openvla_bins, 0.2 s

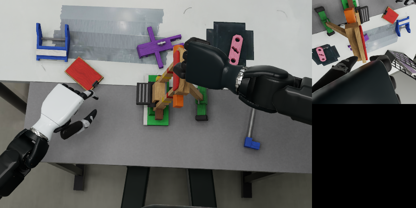R 66 -82 872, -29 -12 95, -91 -27 -31, 22, tips -12 73 196, -5 114 195, -15 81 136, -37 91 130, -58 103 126. L -164 1 1061, 79 -1 61, 18 -95 -25, 27, tips 18 59 193, 26 138 187, 33 95 136, 54 101 128, 77 112 122. Camera 1140, 0 -26 -96

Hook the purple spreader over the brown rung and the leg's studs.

140 129 126 90 101 155 81 128 128 128 128 128 128 128 128 128 128 128 128 128 128 128 143 97 133 146 90 168 86 128 128 128 128 128 128 128 128 128 128 128 128 128 128 128
